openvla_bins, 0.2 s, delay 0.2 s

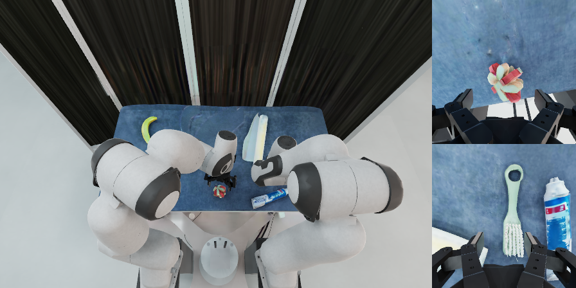R 263 153 1148, 1 49 87, 16 86 -48, 55. L 15 203 1105, -8 72 69, 96 24 -13, 85. Camera 1139, 0 -49 -87

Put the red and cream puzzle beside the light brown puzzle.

127 115 130 128 117 106 210 128 130 130 128 128 128 255
